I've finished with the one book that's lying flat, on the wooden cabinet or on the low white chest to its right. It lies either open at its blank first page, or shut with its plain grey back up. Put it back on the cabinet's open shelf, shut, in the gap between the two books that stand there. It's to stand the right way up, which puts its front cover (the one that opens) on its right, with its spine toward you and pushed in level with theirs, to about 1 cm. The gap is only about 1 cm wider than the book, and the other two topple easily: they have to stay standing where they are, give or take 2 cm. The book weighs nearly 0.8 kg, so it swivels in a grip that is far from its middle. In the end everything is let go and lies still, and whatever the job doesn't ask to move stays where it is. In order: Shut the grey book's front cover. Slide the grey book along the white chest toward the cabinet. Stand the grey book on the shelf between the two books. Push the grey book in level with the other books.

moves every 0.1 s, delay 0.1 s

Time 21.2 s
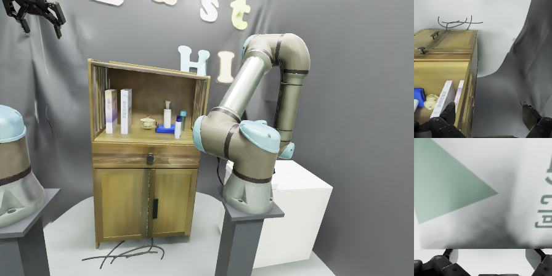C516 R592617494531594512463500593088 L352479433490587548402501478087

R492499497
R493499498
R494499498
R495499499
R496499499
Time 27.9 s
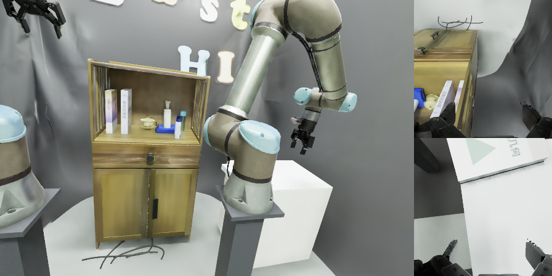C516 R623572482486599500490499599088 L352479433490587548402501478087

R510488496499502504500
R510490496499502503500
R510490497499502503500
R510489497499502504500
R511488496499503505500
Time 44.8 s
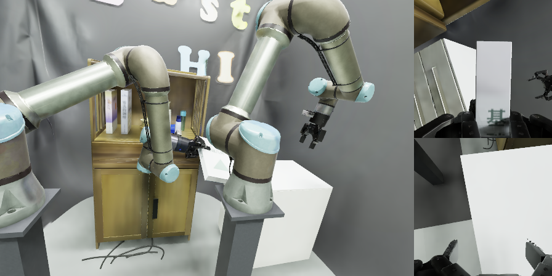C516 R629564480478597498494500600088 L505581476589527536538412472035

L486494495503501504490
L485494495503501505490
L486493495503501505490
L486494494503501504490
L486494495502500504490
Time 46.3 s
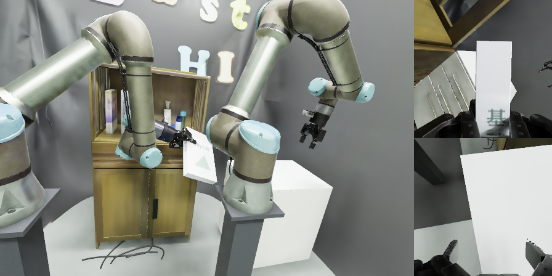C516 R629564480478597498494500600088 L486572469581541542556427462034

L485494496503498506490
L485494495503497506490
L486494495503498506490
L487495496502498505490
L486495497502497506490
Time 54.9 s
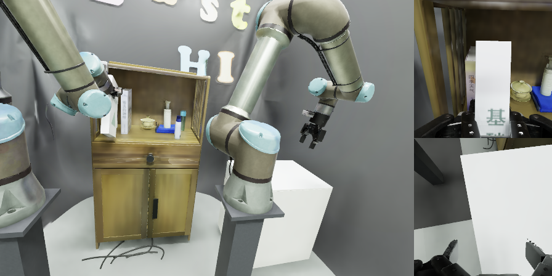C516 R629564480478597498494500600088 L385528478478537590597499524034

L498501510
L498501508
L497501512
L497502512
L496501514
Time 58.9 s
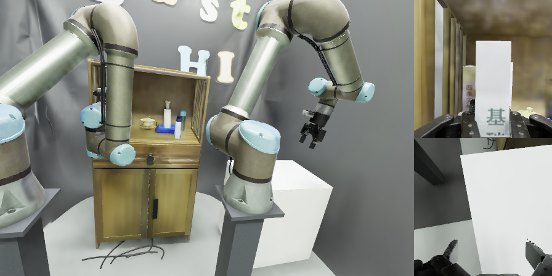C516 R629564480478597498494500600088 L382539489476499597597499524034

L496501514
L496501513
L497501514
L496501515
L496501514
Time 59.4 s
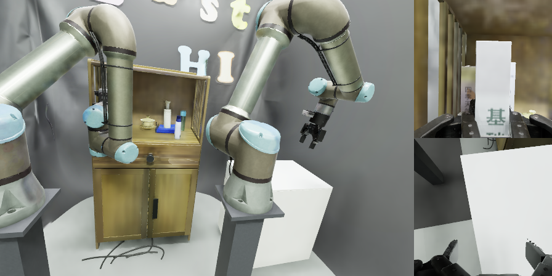C516 R629564480478597498494500600088 L380539495476499597597499524034

L497501513
L497501511
L498501510
L498501509
L498501509
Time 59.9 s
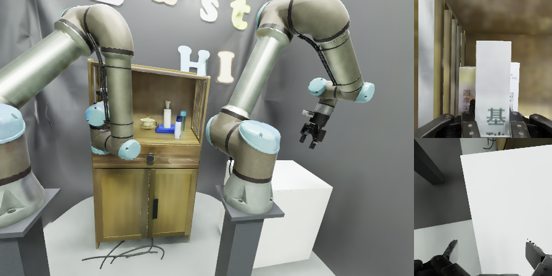C516 R629564480478597498494500600088 L379539500476498597597499524034

L498501508
L498502505
L499502504
L499502504
L499502505
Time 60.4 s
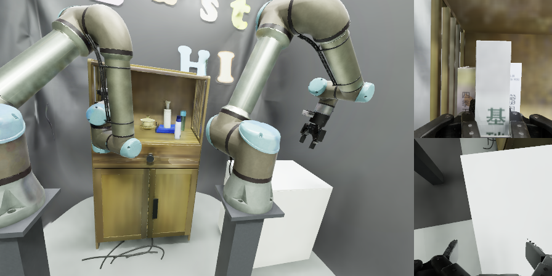C516 R629564480478597498494500600088 L379538502476498597597499524034

L499502505
L499502505
L499502504
L499502504
L499502503
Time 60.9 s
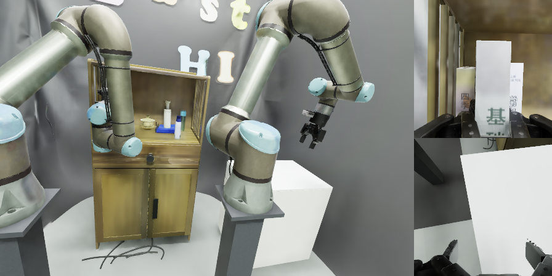C516 R629564480478597498494500600088 L378538504476498597597499524034

L499502503
L500502503
L500502503
L500502503
L499502503
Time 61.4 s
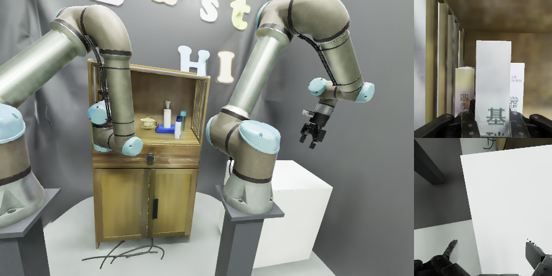C516 R629564480478597498494500600088 L378538505476498597597499524034

L499502503
L499502503
L500502502
L499502503
L500502502
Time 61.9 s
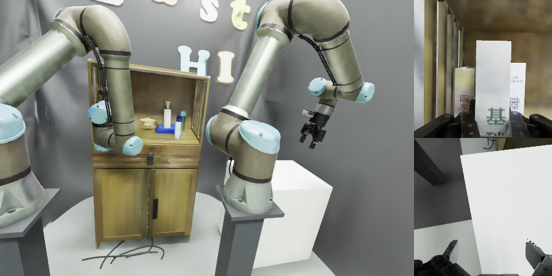C516 R629564480478597498494500600088 L378538506476498597597499524034

L500502502
hold
hold
hold
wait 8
L500500500500500501516
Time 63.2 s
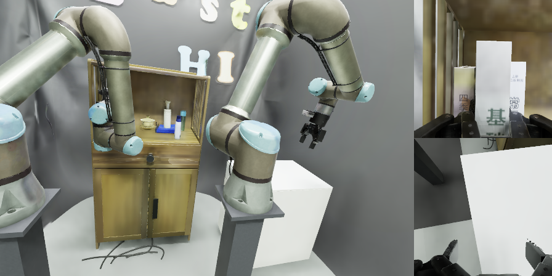C516 R629564480478597498494500600088 L378539507476499597597499524034

L500500500500500500516
L500500500500500500516
L499499500500500500509
L499499499
hold
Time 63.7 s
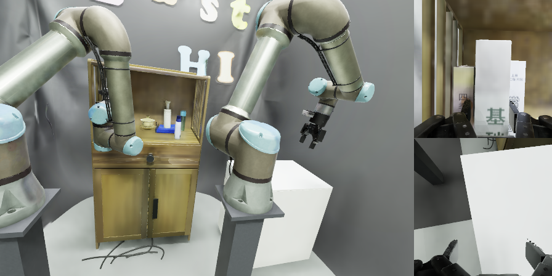C516 R629564480478597498494500600088 L378539507476499597597500524050

hold
hold
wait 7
L501503495
L503506490
L504509487
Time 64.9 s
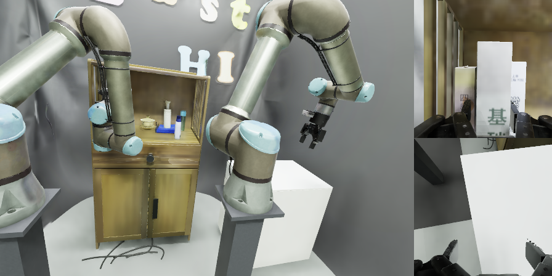C516 R629564480478597498494500600088 L378539505476498597597499524050

L505511487
L504510487
L504511487
L503512488
L504514489
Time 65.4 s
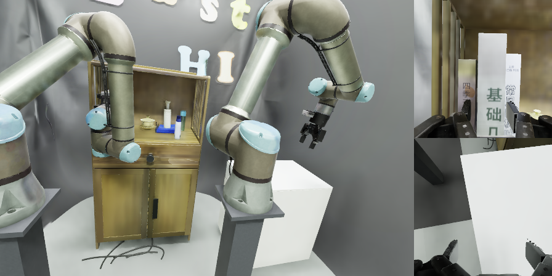C516 R629564480478597498494500600088 L379543500476498597597499524050

L504513489
L504513488499501500500
L504513488
L504513488
L504513489
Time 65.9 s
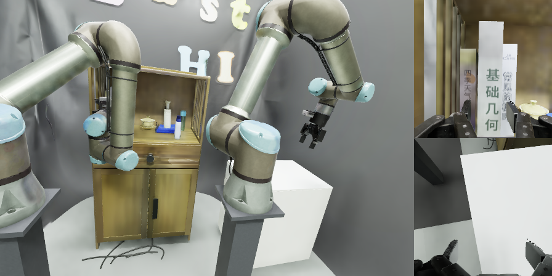C516 R629564480478597498494500600088 L381549494477499597597499523050

L502515491494500499479
L502517493490500498479
L502517495486500497481
L502513496490500497500
L501513497488500497479
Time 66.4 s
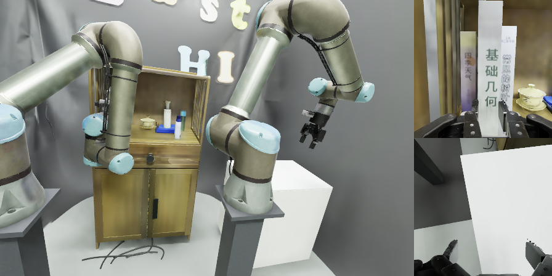C516 R629564480478597498494500600088 L381556491477514596597500524028

L502515497487500497480
L501516497485500497482
L500515502489500497489
L498513507491500497491
L498511509494500498492
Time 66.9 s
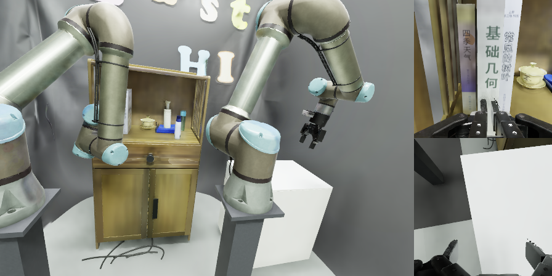C516 R629564480478597498494500600088 L381562492477532592597500524000

L498506507496500499500
L499503506
L499500506
L499500507
L498500508
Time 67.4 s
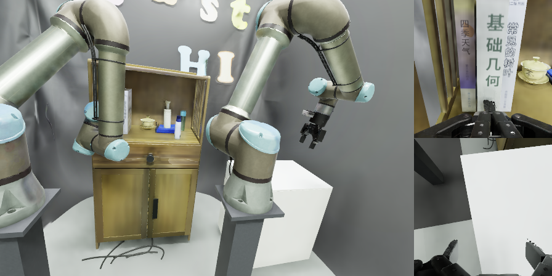C516 R629564480478597498494500600088 L381563494478535591597500524000

L498501510
L497501513
L497501515
L497501515
L497501514
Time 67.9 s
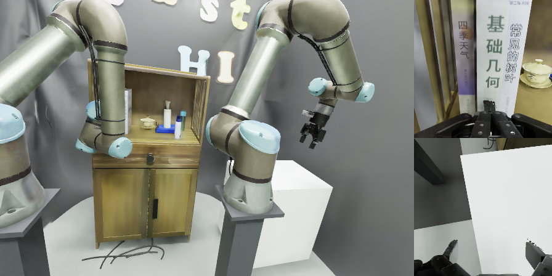C516 R629564480478597498494500600088 L380563500478534591597500524000

L497502512
L497502511
L498502510
L498501509
L498502508
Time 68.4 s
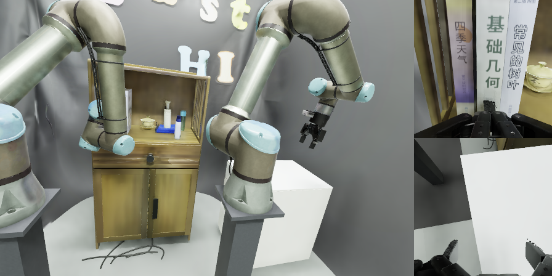C516 R629564480478597498494500600088 L378563505478534591597500524000

L499502506
L499502506
L499502505
L498502506
L499502505
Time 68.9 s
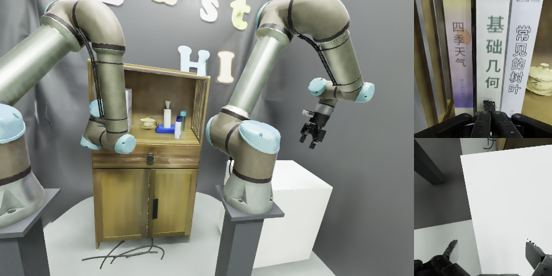C516 R629564480478597498494500600088 L378563507478534591597500524000

L499502505
L499502504
L499502504
L499501503
L500502503
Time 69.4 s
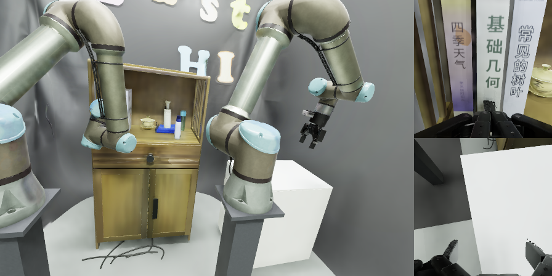C516 R629564480478597498494500600088 L377563509478534591597500524000

L500502503
L500501504
L499501503
L499501503
L499501503
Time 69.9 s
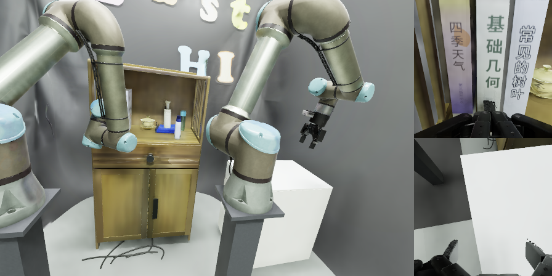C516 R629564480478597498494500600088 L377563510478534591597500524000

L500501504
L500502503
L500502503
L499502503
L499502502
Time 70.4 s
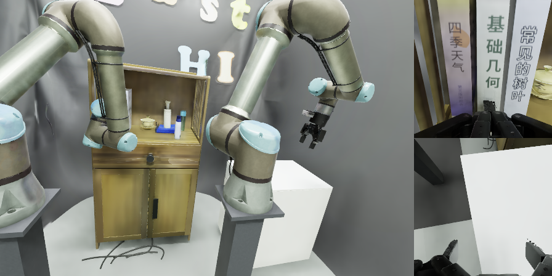C516 R629564480478597498494500600088 L377563511478534591597500524000

L500502501
hold
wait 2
L502499495500500500514
L504496490500500500511
L506493486500500500509
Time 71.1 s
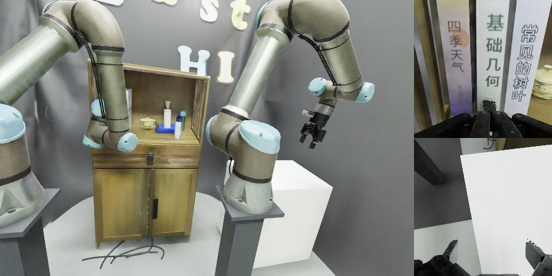C516 R629564480478597498494500600088 L377563509478535591597500524012

L506491486
L505492488
L505491489501500500529
L506490490501500500529
L507488488501500500527
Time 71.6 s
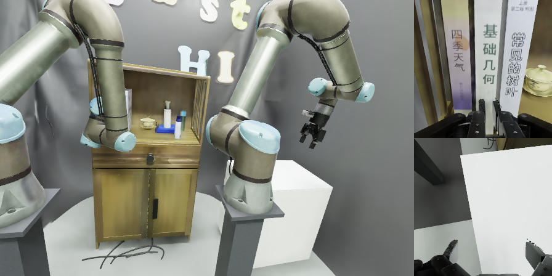C516 R629564480478597498494500600088 L380560504478534591597500524025

L506488488500500500514
L506488488
L506489489
L507489489
L506491490
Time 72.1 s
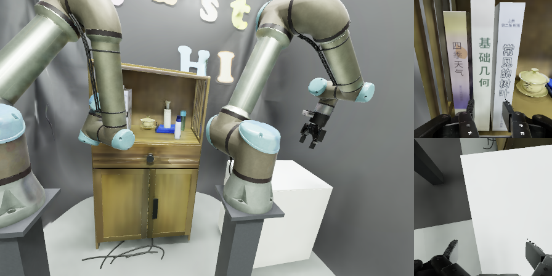C516 R629564480478597498494500600088 L383555499478534591597501524040

L506489490500500499532
L506489490500500499532
L507487490500500500531
L507488490500500500518
L506488490500500500506
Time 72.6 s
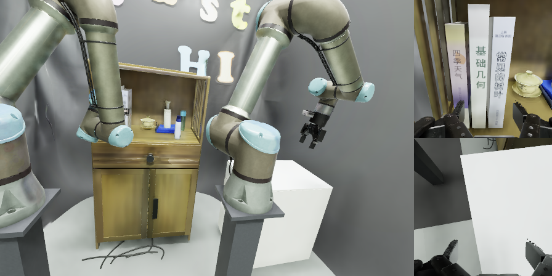C516 R629564480478597498494500600088 L385550494478535591597500524072

L506488489
L507488489
L506490491
L506490492501500500515
L505489492501500500515
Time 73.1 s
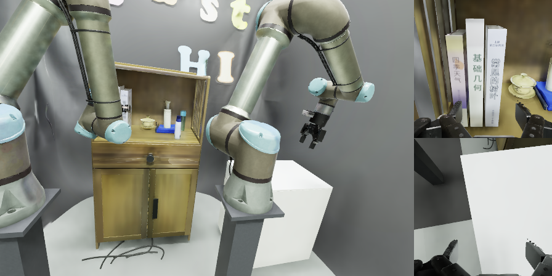C516 R629564480478597498494500600088 L388546491478535591597500524073

L507487490500500500514
L505489491
L504493494
L501498498
hold
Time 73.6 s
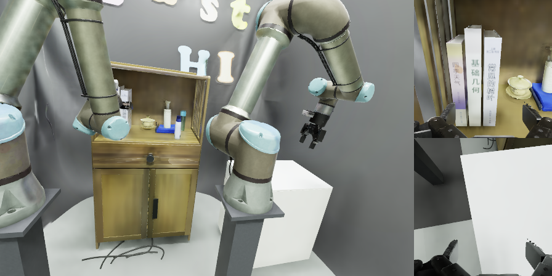C516 R629564480478597498494500600088 L390542488478535591597500524087

hold
hold
hold
hold
hold
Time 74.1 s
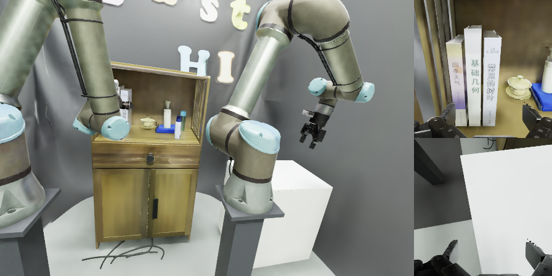C516 R629564480478597498494500600088 L390542488478535591597500524087

hold
hold
hold
hold
hold
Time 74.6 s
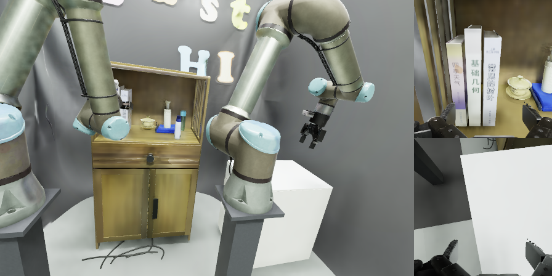C516 R629564480478597498494500600088 L390542488478535591597500524087

hold
hold
